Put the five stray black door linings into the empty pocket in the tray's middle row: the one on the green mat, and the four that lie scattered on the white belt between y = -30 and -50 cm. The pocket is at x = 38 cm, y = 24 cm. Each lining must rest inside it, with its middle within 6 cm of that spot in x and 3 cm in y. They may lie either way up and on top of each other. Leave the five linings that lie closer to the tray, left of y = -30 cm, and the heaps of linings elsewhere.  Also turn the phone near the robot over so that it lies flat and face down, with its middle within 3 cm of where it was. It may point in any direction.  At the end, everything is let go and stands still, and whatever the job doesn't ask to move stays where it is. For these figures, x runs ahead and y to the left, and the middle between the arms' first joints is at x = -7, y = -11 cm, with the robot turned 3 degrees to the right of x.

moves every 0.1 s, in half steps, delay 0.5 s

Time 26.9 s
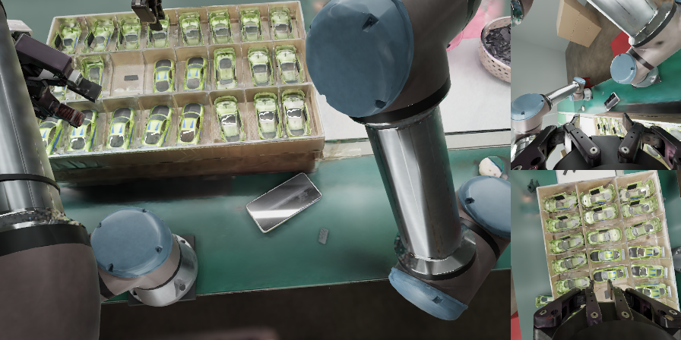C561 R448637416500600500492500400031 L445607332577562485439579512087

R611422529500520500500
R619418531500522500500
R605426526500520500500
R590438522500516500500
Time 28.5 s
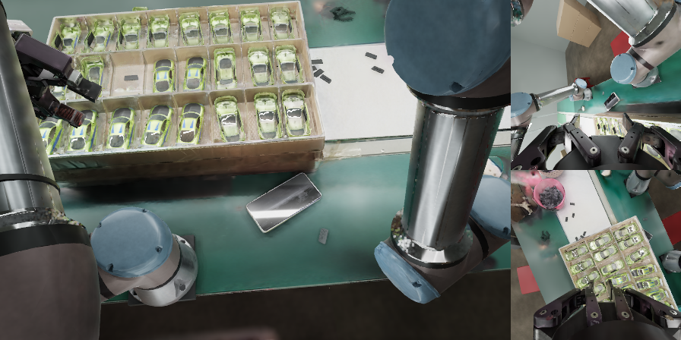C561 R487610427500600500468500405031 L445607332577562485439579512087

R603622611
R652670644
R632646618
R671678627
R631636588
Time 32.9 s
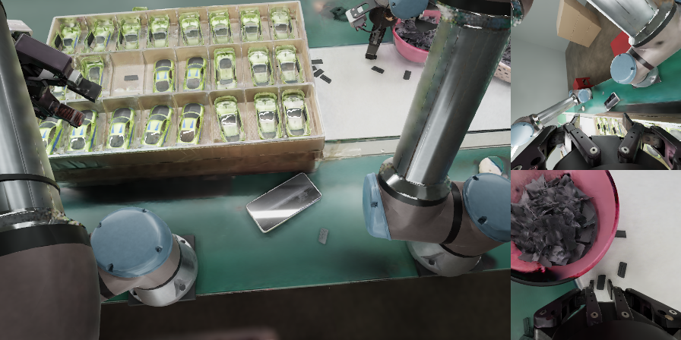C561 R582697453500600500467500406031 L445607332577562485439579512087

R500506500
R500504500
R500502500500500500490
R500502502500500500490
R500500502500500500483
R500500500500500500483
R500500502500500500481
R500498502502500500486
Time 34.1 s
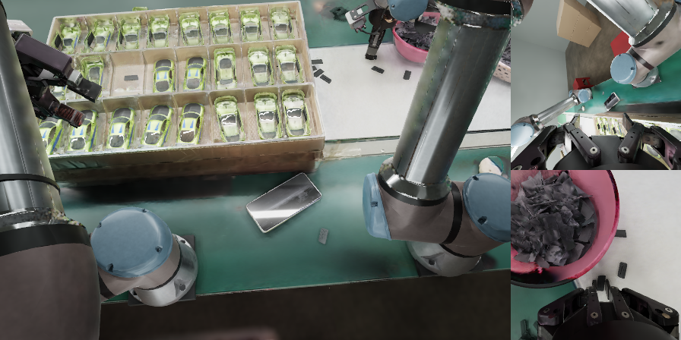C561 R582698453500600500467500406019 L445607332577562485439579512087

R500472500
R498450500
R485412495500488500490
R469380489500478500490
R454356484500466500490
R445342480500458500490
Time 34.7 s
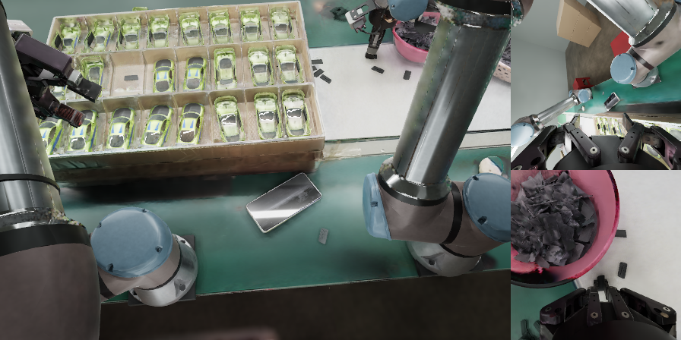C561 R582698453500600500467500406015 L445607332577562485439579512087

R441338480500456500490
R441340478500456500490
R450366481500462500490
R460392483500470500490
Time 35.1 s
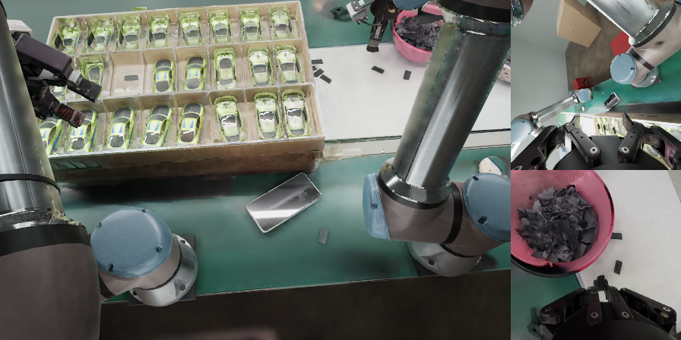C561 R580689453500600500471500404015 L445607332577562485439579512087

R473428489500480500490
R483456493500488500490
R490476496500492500490
R494488497
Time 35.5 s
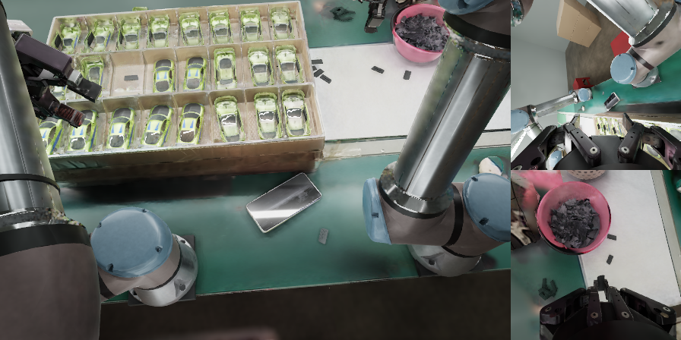C561 R574671450500600500488500401015 L445607332577562485439579512087

R498494500
hold
hold
hold
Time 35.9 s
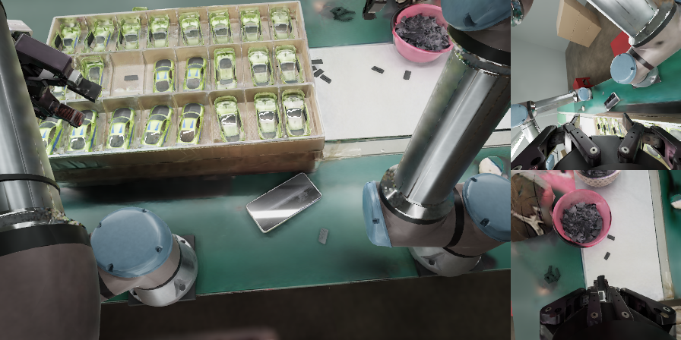C561 R570660449500600500497500400015 L445607332577562485439579512087

hold
hold
R487500504
R449496513
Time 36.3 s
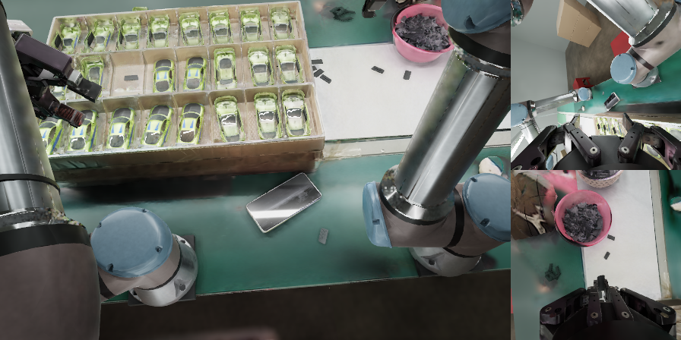C561 R569659449500600500499500400015 L445607332577562485439579512087

R388490525
R309484534500498500490
R229480530500494500490
R267484523
R209484502500494500490
R280490492
R213490467500494500490
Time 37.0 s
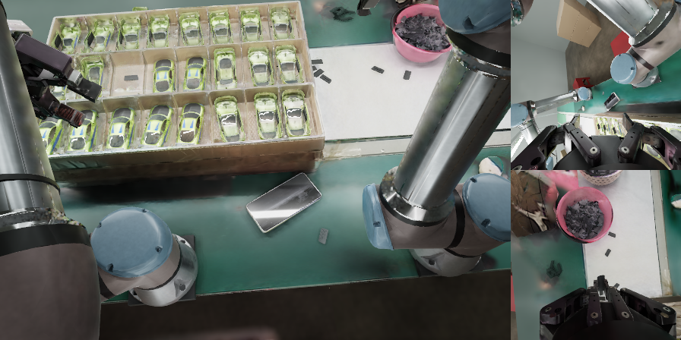C561 R564658450500600500499500400015 L445607332577562485439579512087

R279494466
R206496429
R271500438
R206502392500494500490
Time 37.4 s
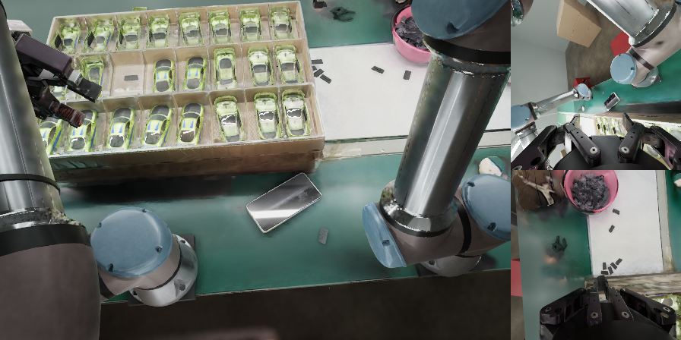C561 R534656454500600500501500400015 L445607332577562485439579512087

R274504410
R220508360498494500490
R288508386
R246512338498496500490
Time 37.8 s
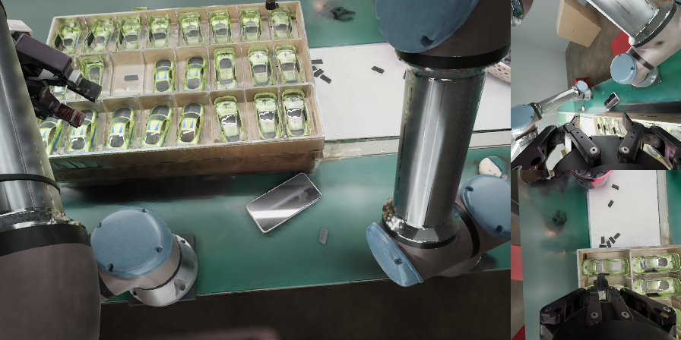C561 R504655450500600500503500400015 L445607332577562485439579512087

R309510370
R284514331500496500490
R340512367
R329514340
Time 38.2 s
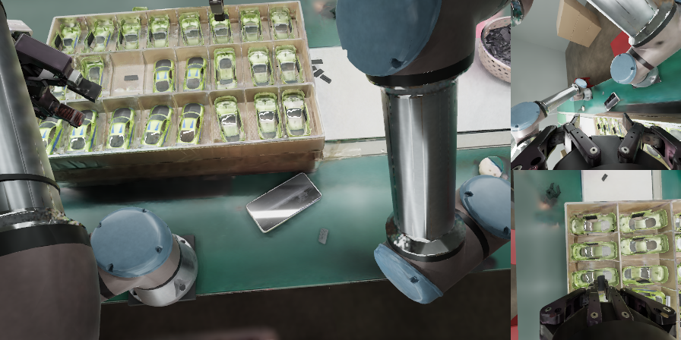C561 R473655438500600500506500400015 L445607332577562485439579512087

R340516336500496500490
R365514355
R403512392
R443508431
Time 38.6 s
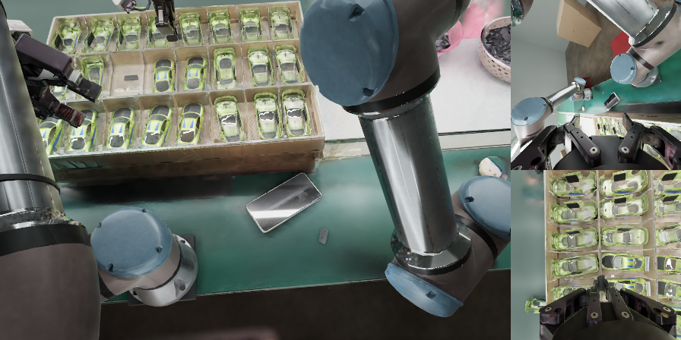C561 R447656421500600500507500400015 L445607332577562485439579512087

R470506462
R487504482
R493504491
R497504495
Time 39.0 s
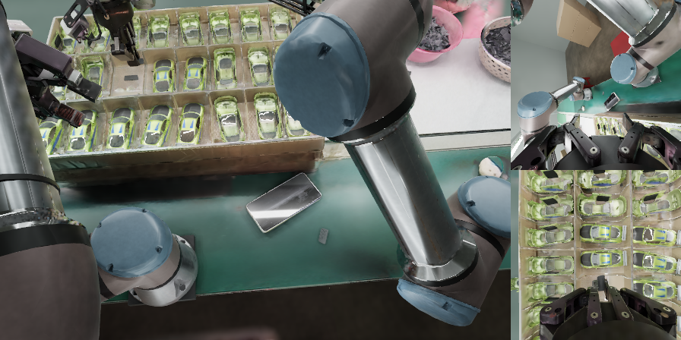C561 R428657403500600500509500400015 L445607332577562485439579512087

R498504498
hold
hold
hold
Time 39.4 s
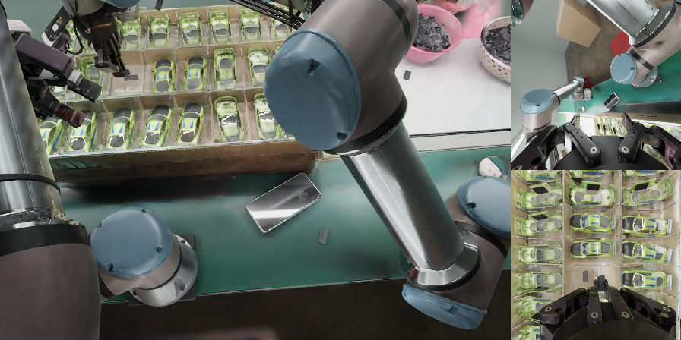C561 R422657397500600500509500400015 L445607332577562485439579512087

hold
hold
R500528502
R500580502
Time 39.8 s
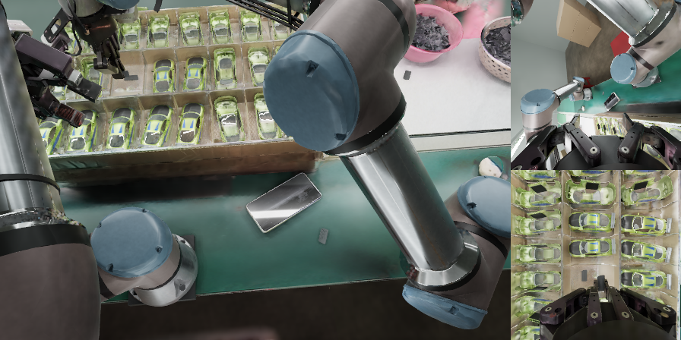C561 R422658397500600500509500400015 L445607332577562485439579512087

R500608502
R502596500
R502570500
R502542500
R502522500
R502510500
R500506500
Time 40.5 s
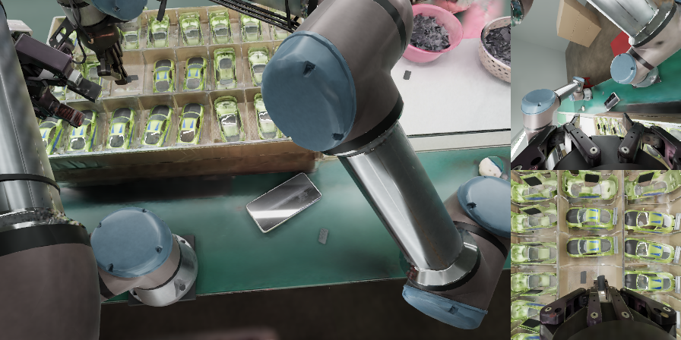C561 R422665397500600500509500400015 L445607332577562485439579512087

hold
hold
hold
hold
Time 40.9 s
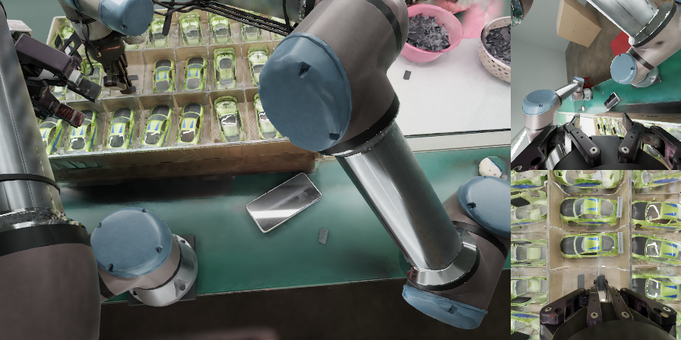C561 R422671397500600500509500400015 L445607332577562485439579512087

hold
R500498500500500500516
R500498500500500500516
R500496500500500500516
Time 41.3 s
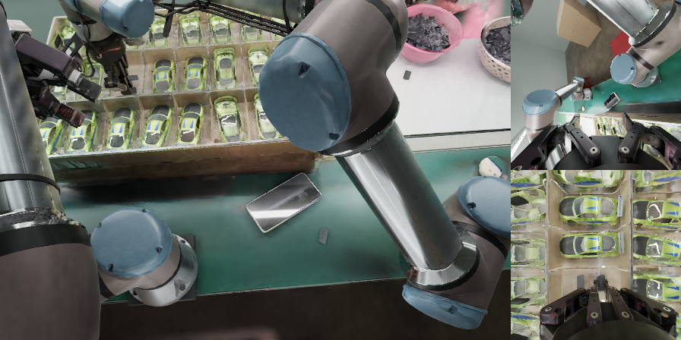C561 R422672397500600500509500400015 L445607332577562485439579512087

R500494500500500500516
R500472500500500500513
R500450500
R508410501
R515374505500502500500
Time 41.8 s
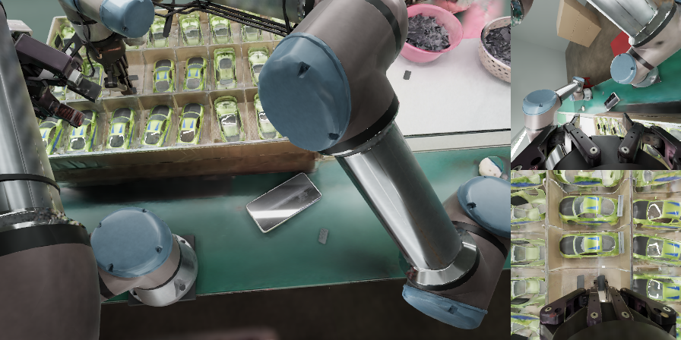C561 R422672397500600500509500400016 L445607332577562485439579512087

R550364515500510500500
R583366523500518500500
R613376530500524500500
R632384535500528500500
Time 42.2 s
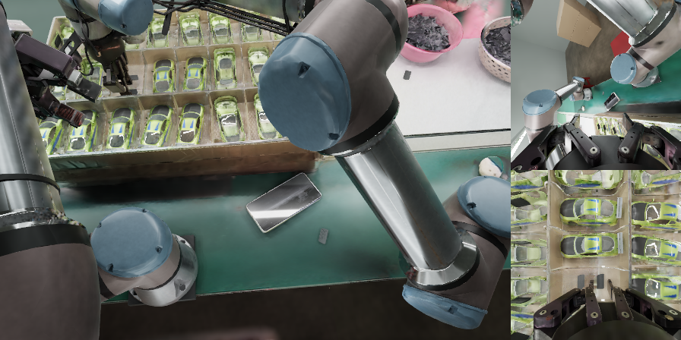C561 R422670397500600500509500400031 L445607332577562485439579512087

R642392537500530500500
R611418527500524500500
R613420528500524500500
R617418528500524500500
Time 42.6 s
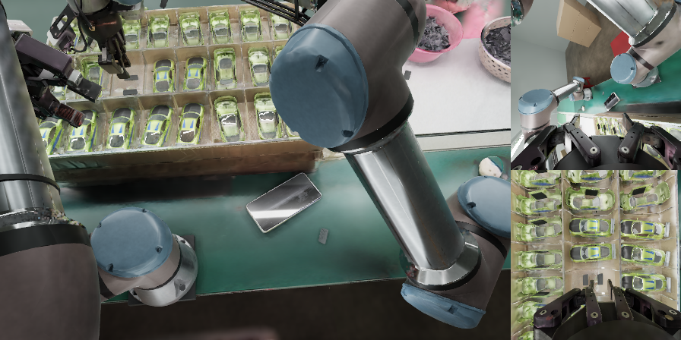C561 R427655398500600500506500400031 L445607332577562485439579512087

R628410532500526500500
R638404536500530500500
R644400537500530500500
R648398538500532500500
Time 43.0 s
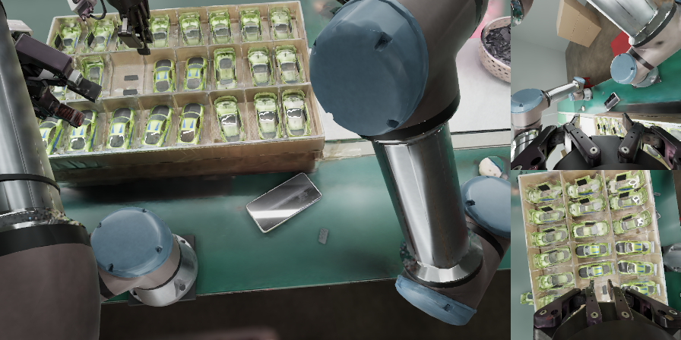C561 R442642402501600500495500400031 L445607332577562485439579512087

R613422528500524500500
R615420528500524502500
R613422528500524502500
R621416529500526500500
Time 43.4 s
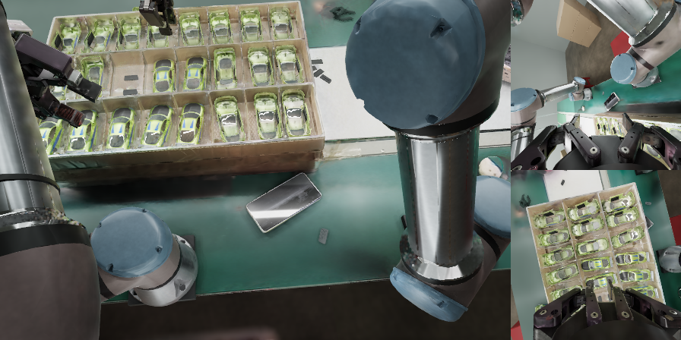C561 R457632406501600500484500401031 L445607332577562485439579512087

R605426524500522500500
R590438520500518500500
R561458513500512500500
R537474508500508500500
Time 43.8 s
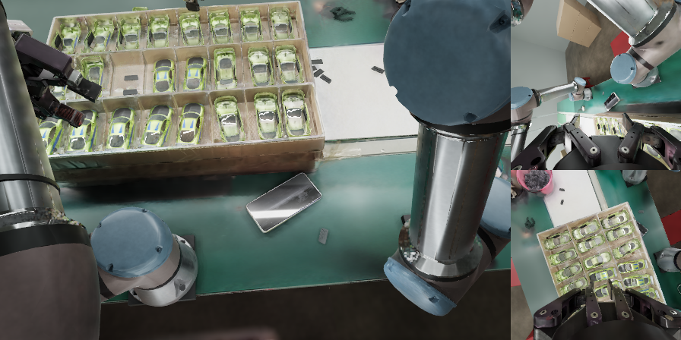C561 R472621410500600500473500404031 L445607332577562485439579512087

R522486504
R510492502
R506496501
R502496500
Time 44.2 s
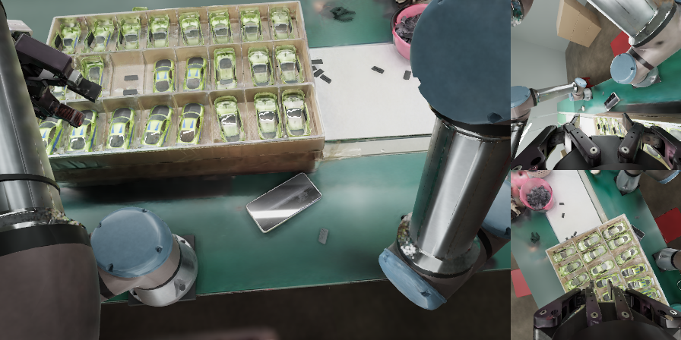C561 R484612414500600499464500407031 L445607332577562485439579512087

hold
hold
hold
R507508509
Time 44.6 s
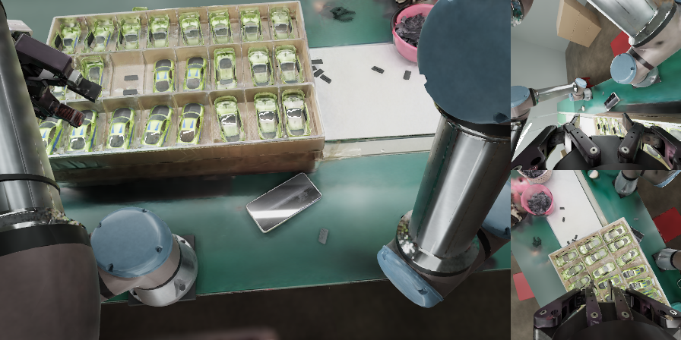C561 R488610414500600499462499408031 L445607332577562485439579512087

R526536537
R560576575
R604626617
R655674649
R635648625
R676678630
R636636593
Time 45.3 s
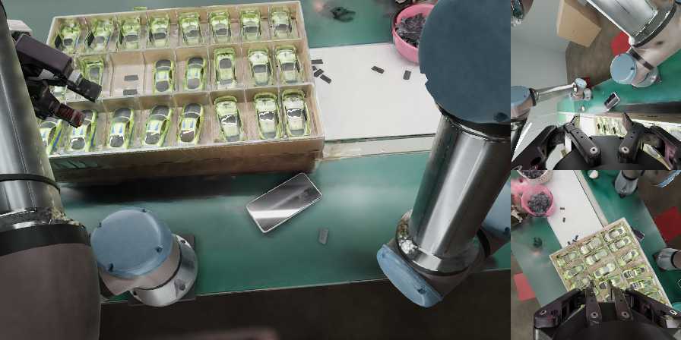C561 R489611416500600500461500408031 L445607332577562485439579512087

R680670596
R641632567
R691670568
R650632546
